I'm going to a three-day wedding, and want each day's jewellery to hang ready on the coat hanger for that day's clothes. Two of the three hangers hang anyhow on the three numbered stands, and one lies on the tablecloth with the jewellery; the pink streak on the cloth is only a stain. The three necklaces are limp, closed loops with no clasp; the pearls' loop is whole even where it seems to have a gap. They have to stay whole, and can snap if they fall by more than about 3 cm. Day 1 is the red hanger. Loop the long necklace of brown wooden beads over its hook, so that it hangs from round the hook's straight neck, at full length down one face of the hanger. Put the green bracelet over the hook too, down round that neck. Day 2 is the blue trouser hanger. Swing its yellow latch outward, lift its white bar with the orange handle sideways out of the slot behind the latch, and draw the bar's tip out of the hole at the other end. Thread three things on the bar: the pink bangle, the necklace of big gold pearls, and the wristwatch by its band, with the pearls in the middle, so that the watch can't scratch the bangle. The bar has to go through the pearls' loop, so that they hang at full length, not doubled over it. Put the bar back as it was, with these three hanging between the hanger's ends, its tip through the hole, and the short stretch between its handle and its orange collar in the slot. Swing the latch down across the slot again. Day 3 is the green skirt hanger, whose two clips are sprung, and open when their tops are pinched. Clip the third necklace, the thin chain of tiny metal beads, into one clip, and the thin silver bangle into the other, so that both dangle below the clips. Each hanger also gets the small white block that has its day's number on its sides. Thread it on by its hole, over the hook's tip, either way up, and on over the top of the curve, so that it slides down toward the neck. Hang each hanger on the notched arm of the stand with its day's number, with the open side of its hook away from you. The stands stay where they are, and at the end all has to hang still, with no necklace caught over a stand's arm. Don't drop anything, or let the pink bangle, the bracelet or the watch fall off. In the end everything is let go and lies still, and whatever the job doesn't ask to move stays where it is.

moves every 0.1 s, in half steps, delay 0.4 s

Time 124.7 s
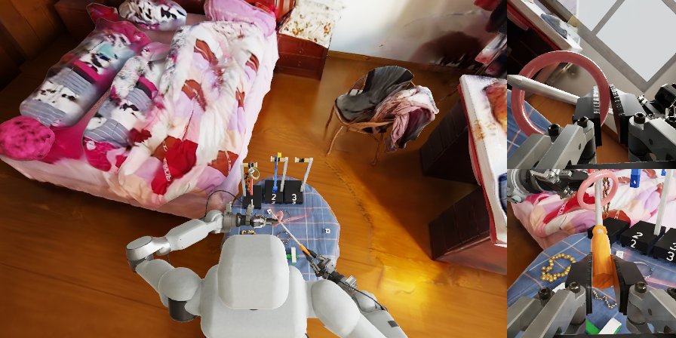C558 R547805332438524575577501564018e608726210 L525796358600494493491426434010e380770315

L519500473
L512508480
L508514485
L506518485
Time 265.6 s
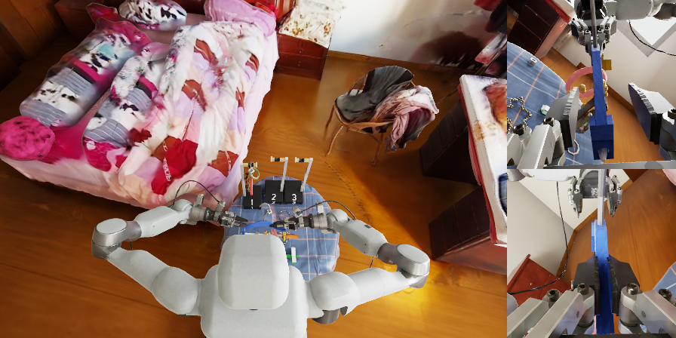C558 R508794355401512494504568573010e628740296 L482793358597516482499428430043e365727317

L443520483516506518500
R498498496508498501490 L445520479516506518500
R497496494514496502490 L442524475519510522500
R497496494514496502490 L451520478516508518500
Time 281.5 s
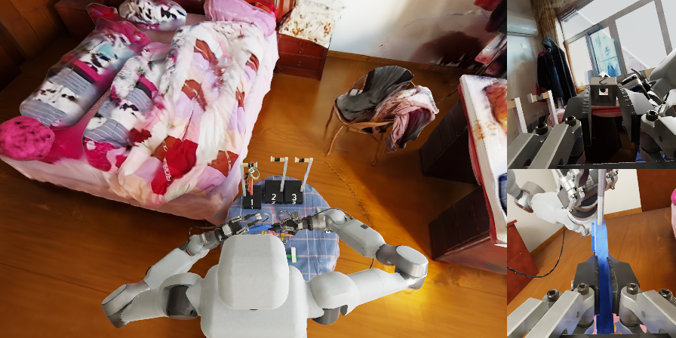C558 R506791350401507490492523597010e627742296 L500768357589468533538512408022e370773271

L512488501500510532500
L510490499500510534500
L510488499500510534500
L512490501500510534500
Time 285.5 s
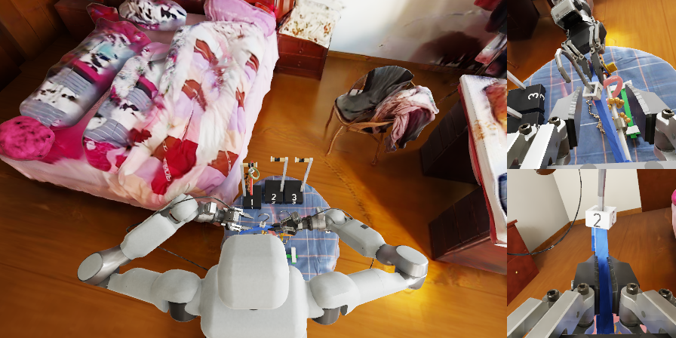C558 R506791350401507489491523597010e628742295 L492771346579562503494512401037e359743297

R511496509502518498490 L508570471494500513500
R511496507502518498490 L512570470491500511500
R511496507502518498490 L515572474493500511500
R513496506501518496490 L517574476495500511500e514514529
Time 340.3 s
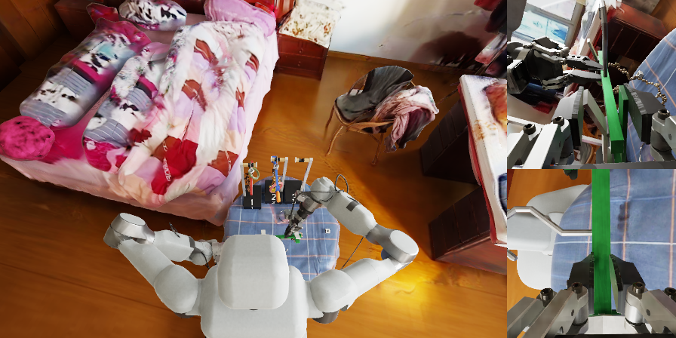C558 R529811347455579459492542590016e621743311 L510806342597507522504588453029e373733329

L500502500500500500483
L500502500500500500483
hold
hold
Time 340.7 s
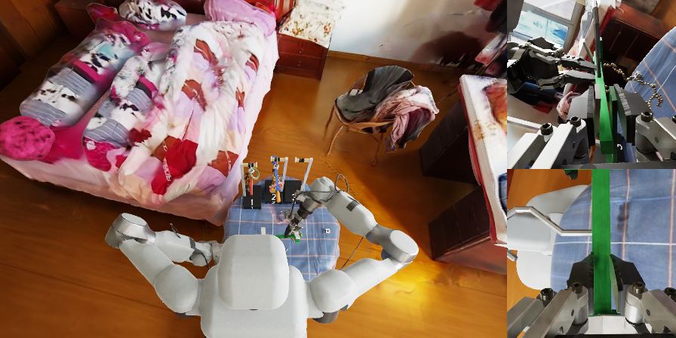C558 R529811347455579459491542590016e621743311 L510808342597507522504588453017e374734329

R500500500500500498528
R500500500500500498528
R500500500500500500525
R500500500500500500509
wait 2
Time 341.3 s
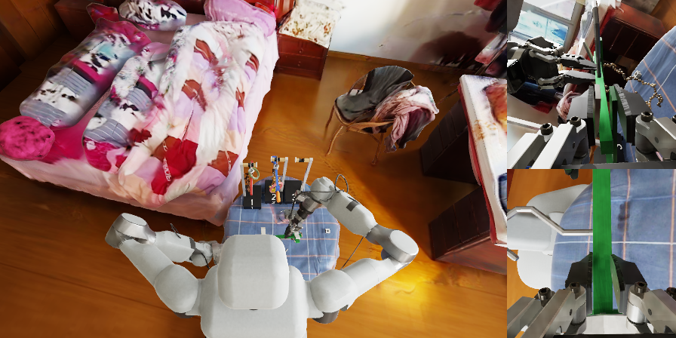C558 R529811346455579458492543590035e621743311 L509808342597507522504588453017e374735329

hold
hold
R514478514
R527454527
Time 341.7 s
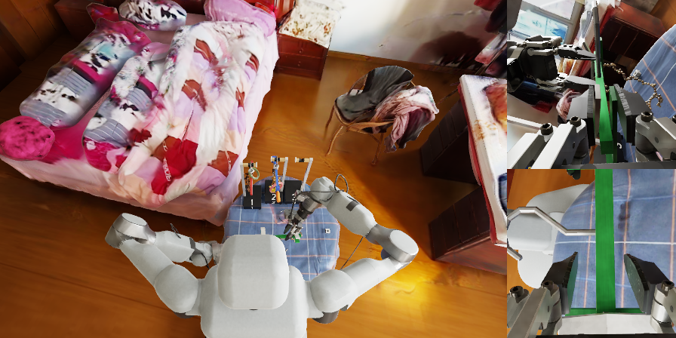C558 R529811346455579458491543590043e622739312 L510808342597507522504588453017e374735329

R539442540
R532462530
R531484542505504491500
R533494556506504487500
R535490570508504485500
R535508568508506483500
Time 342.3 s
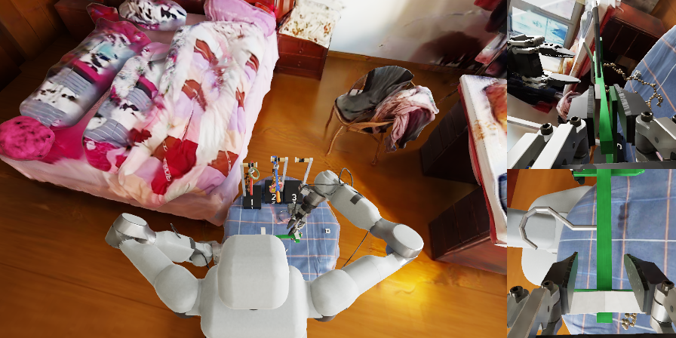C558 R534802351455579458491543590043e622731314 L510808342597507522504588453017e374735329

R534526566510506481500
R534536562509506479500e474468535
R521522542506504485500e479462529
R531526537508500481500 L493496507488500499490
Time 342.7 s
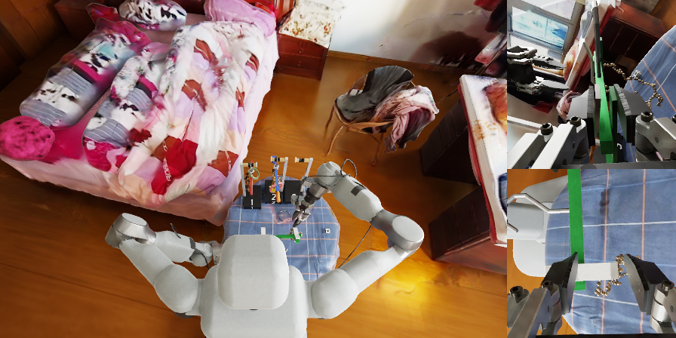C558 R540802363462585463498539592043e619723319 L510808342597507522504588453017e374735329

R541538539509500477500 L486492516477500497490
R539540540509500477500 L483488524477500497490
R544544533509498475500e477468523 L481490527478500499490
R550548526511496472500e477462523 L479490527476498499490
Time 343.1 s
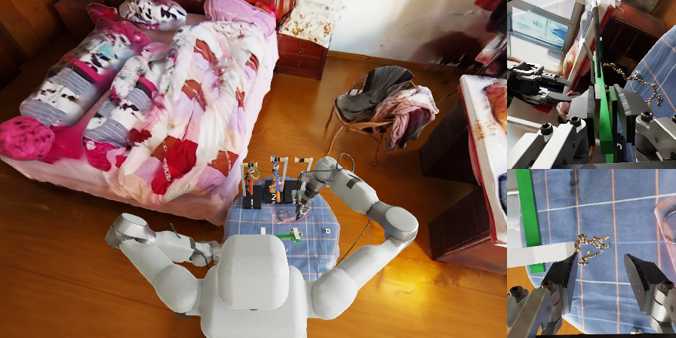C558 R546808372473591469505534594043e615718324 L509808341597507521504586450017e373734329

R548540516509496475500 L481490525480498498490
R549540506507494475500 L481490525479500496490
R551546502509492473500 L479490527475500497490
R542542497507492477500e482476514 L481492527478498499490
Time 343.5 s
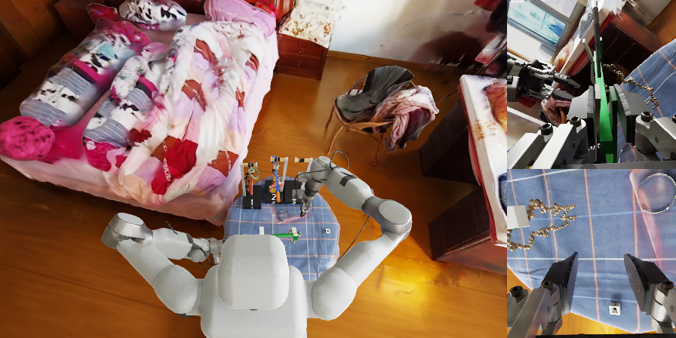C558 R555817379490596475509526596043e611715329 L506806345598509520506575434017e372730328

R541542489505492479500e482474514 L483490524480498498490e490486487
R553544487507490475500 L481490523475500497490e490486487
R548542484507490475500 L481488527479500496490
R546542478505490475500e444440535 L481488527480500498490
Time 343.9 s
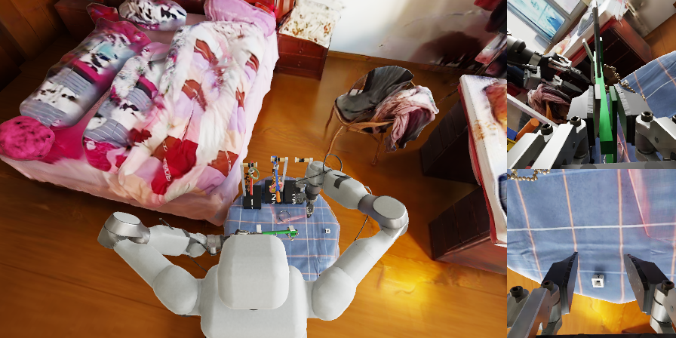C558 R566827380510598482508518598043e608710332 L503804349598510518508561421017e371726326

R556540477505488473500 L481490525478500499490
R559540475505488475500 L485490522479500496490e493490491
R555540471505488475500e421460542 L484490520477500497490e488498485
R555540471505488473500e403470548 L481488525475498497490
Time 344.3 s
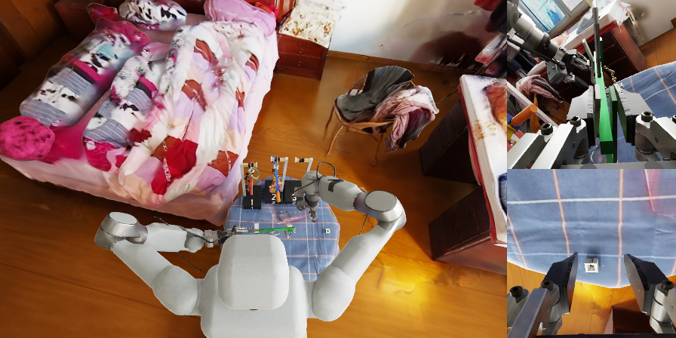C558 R573835378524596487505512599043e601704336 L500802352598511516509548413017e370724325

R557538471503488473500 L483486524479500496490
R536522479500494486500 L488488520490500497490e478520466
R512510486 L485488522483498496490
Re457484513 L479486527469498496490
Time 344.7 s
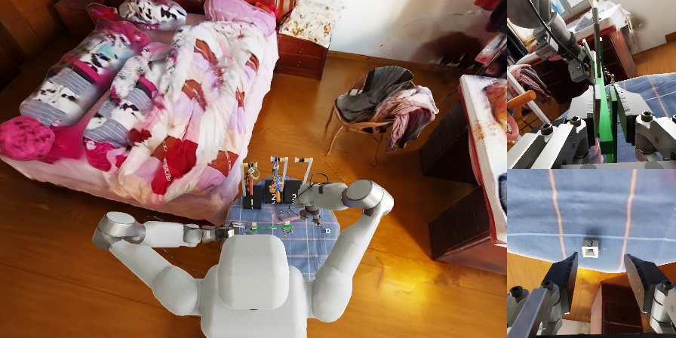C558 R584843374541591494499507600043e588697343 L498801355598512514510531405017e369722324

Re443480515 L476484531469500496490
R507496505 L479486525475500497490e487510477
R506498503 L482490520482500498490e482522470
Re467490508 L488490518490498497490
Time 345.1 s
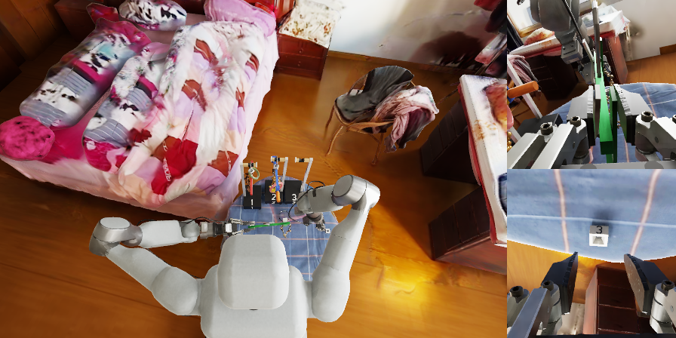C558 R588846371546589495498507600043e579695348 L495798359599511513511514402017e366724320

Re457488509 L492492515492500497490
R505496505 L491494511490500497490e490518481
R504498503 L490496513490500499490e489522477
L488492516490498497490
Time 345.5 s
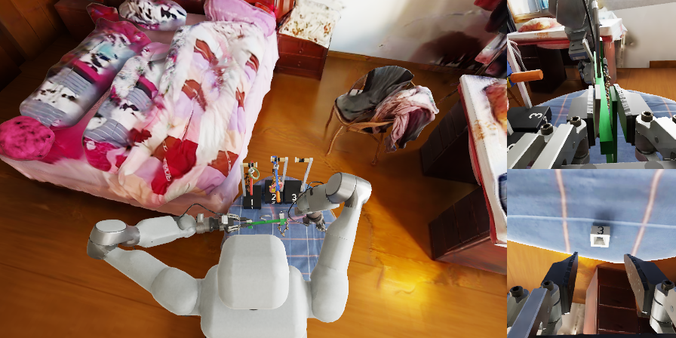C558 R588846371547588495498507600043e572693349 L492796362599511510511500401017e365725317

Re476494505 L490492515490498497490
Re472494505 L489494511488498499490
R500496504 L491496509492500499490e494512485
R500498504 L495494507e494512485
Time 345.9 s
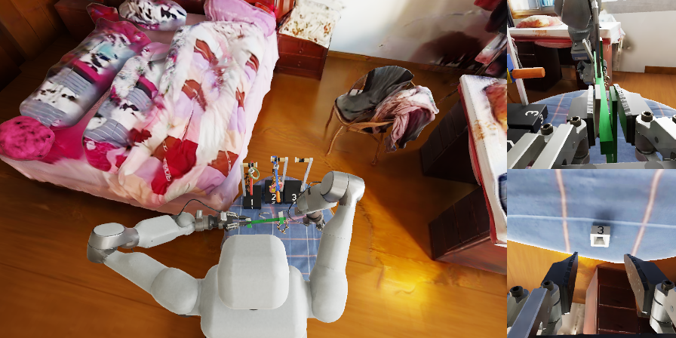C558 R589846371547588495497507600043e568692350 L491795364599510509510492401017e364727315

R498500502 L497498506
L496500502
L496498502
L496498502
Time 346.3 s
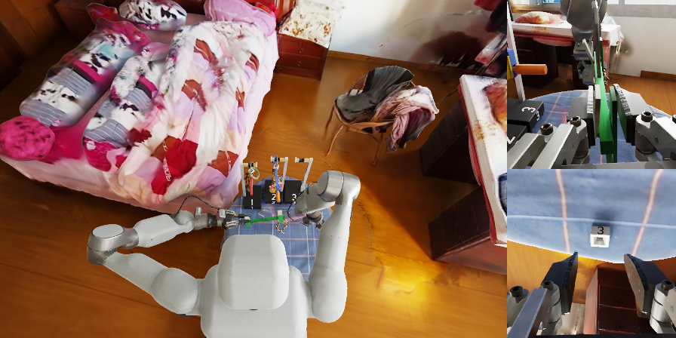C558 R589846371547588495497507600043e565691351 L490794365599510509510486402017e363728314

L496498502
L496498502
L496498502
L496498502
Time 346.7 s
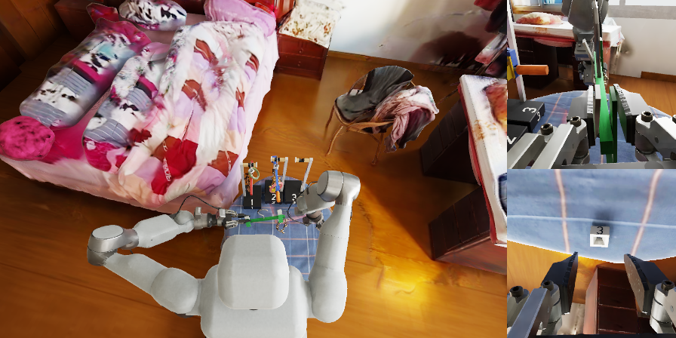C558 R589846371547588495497507600043e565691351 L490794365599510509510486402017e363729314

hold
hold
hold
hold
hold
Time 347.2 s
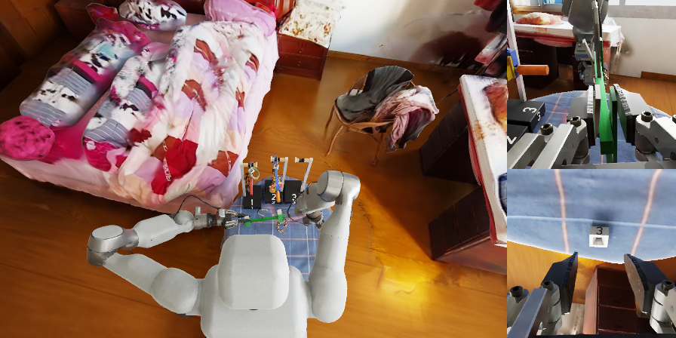C558 R589846371547588495497507600043e565691351 L490794365599510509510486402017e363729313

hold
hold
hold
hold
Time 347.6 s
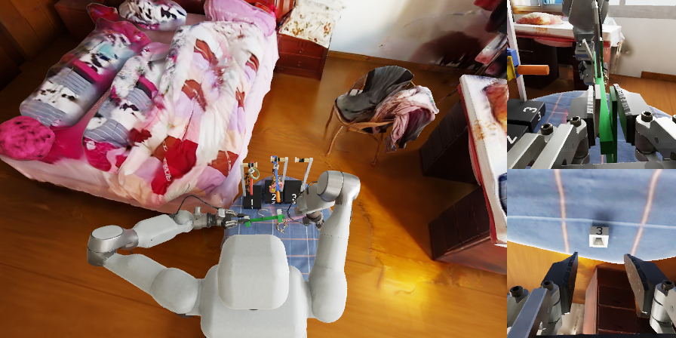C558 R589846371547588495497507600043e565692351 L489794365599510509510486402017e363729313

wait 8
R510518499500498500500
R520536498
R525542493500498498500
R524536495
R518528498
R514516498
R512514501
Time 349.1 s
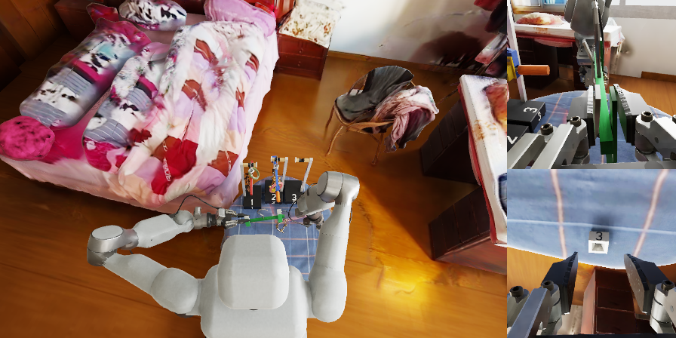C558 R591851371547588496495507600043e566695352 L489794365599510509510486402017e363729313

R512514501
R514514498
R512512499
R510512501
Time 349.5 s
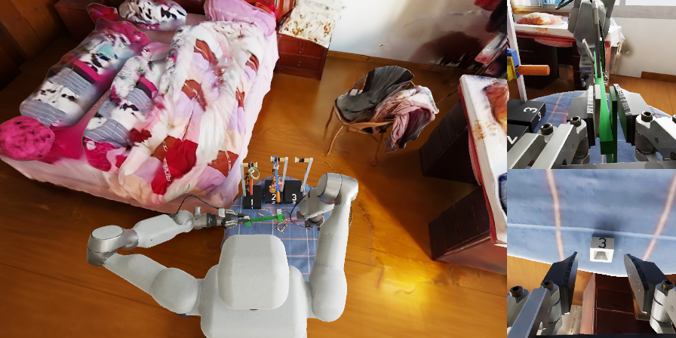C558 R593855371548588497495507600043e566699353 L489794365599510509510486402017e363729313

R510512501
R512512501
R510508499
R508504499500500500460
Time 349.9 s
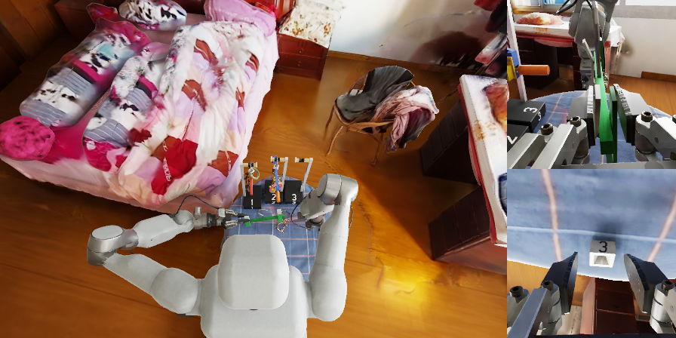C558 R594858371548588496495507600043e567701354 L489794365599510509510486402017e363729313

R506502501500498500460
R506500501500500500467
R504500500500500500479
R504500500500500500479
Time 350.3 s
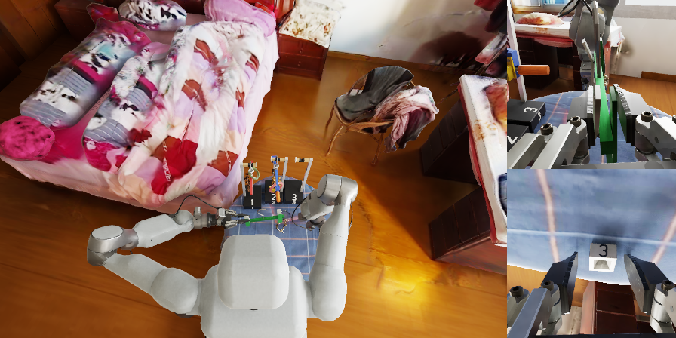C558 R595859371547588496495507600033e567703354 L489794365599510509510486402017e363729313

R504500500500500500479
R504500500
R504500500
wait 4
R498452500500500502490
R496404499500498504490
R484390504500494518490
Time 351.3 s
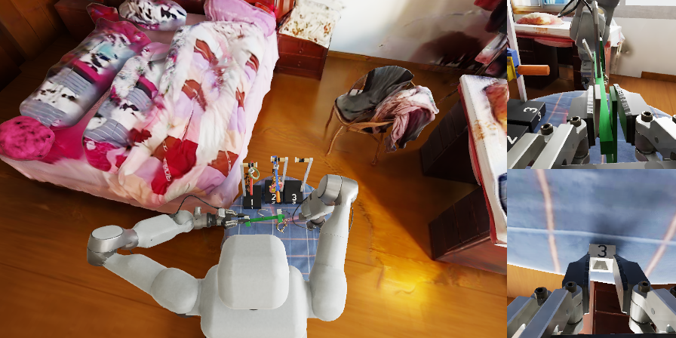C558 R596859371547588497494507600022e568699352 L489794365599510509510486402017e363729313

R472402499496488533490e566396427
R474412499496488535490e583416419
R468420502498490536490
R464426502498488536490
R470424502498488536490
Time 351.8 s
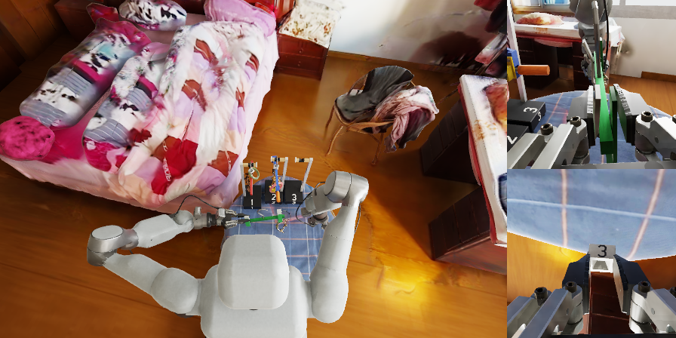C558 R592841370536593497488508599022e574685345 L489794365599510509510486402017e363729313

R470426504498488536490e581478418
R472426505498488536490e585496419
R463428513501490538490
R460430515501490538490
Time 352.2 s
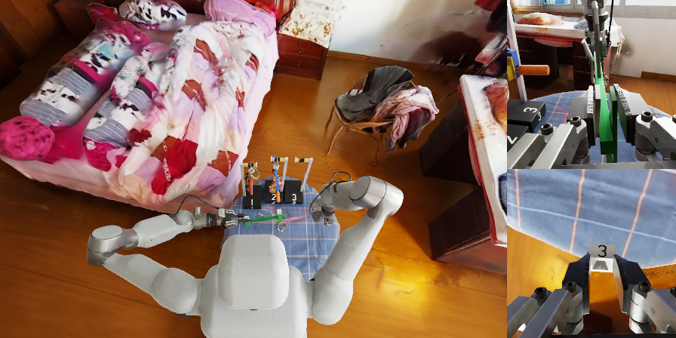C558 R584825370507600496476506597022e590673327 L489794365599510509510486402017e363729313

R461434511501492538490
R463436511502492536490e560532448
R461434511503492538490e559538454
R455434512501492540490
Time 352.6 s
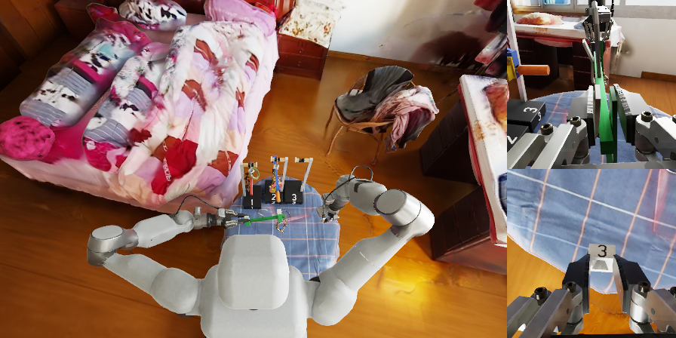C558 R577814369483598493468501595022e602673315 L489794365599510509510486402017e363729313

R457438511501494538490
R457444509501494538490
R454452504501496538490e545564476
R450456504501498538490e547572476
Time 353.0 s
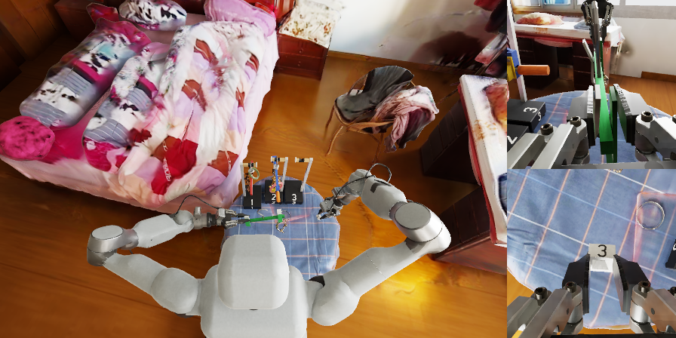C558 R567800369454588490463490592022e613680307 L489794365599510509510486402017e363729313

R444454505501500540490
R444454505501498540490
R444464503501500540490e525562493
R444472501499504538490e527570491
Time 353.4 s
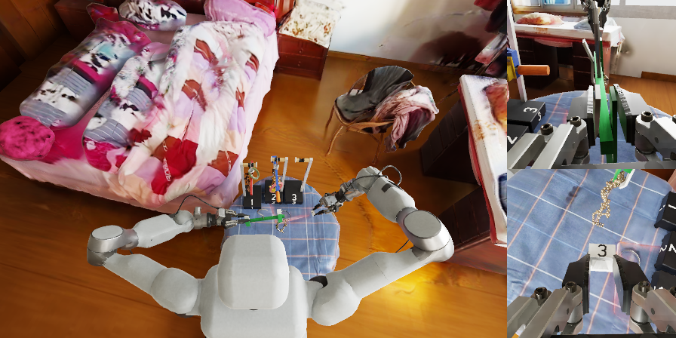C558 R558791369434574489464482591022e619688304 L489794365599510509510486402017e363729313

R437476500499506540490
R433480498501506538490
R429490493499508538490e516562496
R428494491497510539490e515572494
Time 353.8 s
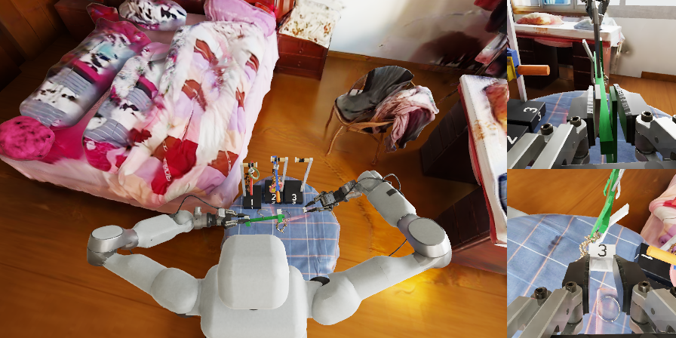C558 R546783370416553490471472592022e624699303 L489794365599510509510486402017e363729313

R430502490496512535490
R437508492497512529490
R446510490497510523490e510574483
R471504493498506514490
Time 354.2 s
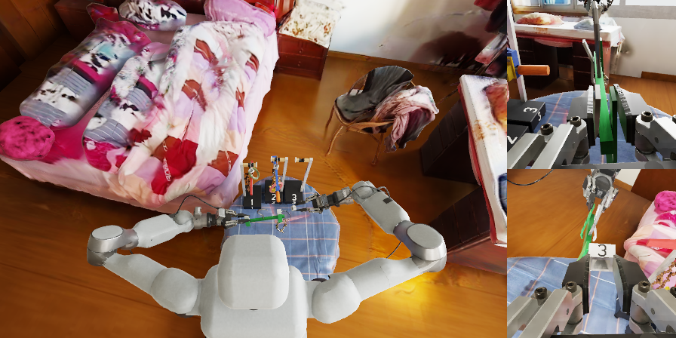C558 R531780370403525497488465593022e627713301 L489794365599510509510486402017e363729313

R475502497497504512490
R474502501499506512490
R473506495499506510490
R479502496499504508490
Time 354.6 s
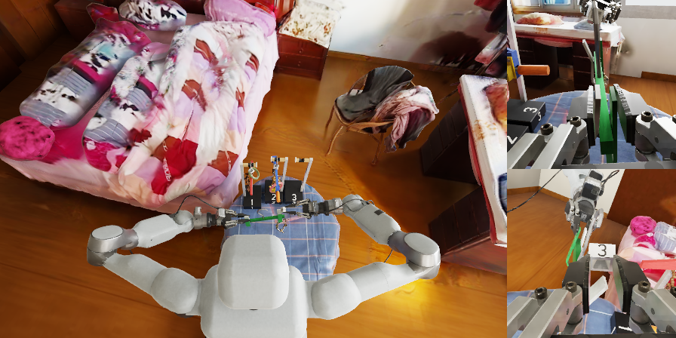C558 R522782369401513502498466594022e628723300 L489794365599510509510486402017e363729313

R482500498499504508490
R484500498499504508490
R483500496499502506490
R486500498501502506490
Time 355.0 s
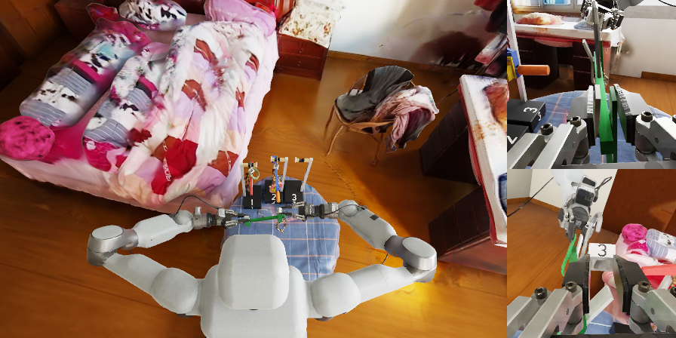C558 R518782369400506507504466594021e629729298 L489794365599510509510486402017e363729313

R486500500501502506490
R488500499
R492498499
R494496499
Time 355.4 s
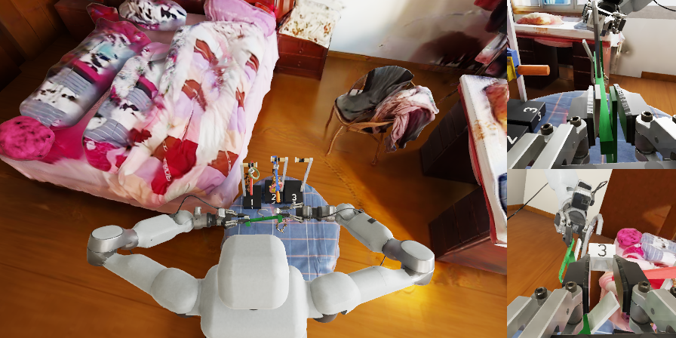C558 R516783369400502509508467594021e629733297 L489794365599510509510486402017e363729313

R496498499
R496498499
R496498500
R496496500
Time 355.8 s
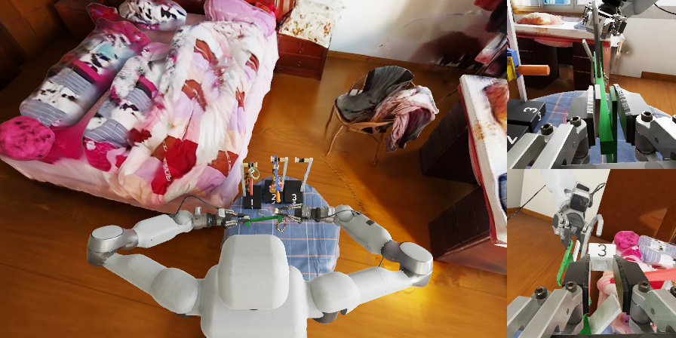C558 R514783369400500510509467594021e628736296 L489794365599510509510486402017e363729313

R496496500
R496498500
R496498500
R496498500
R496498500
R496498500
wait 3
R476500499497500492509
R454500500496500484500
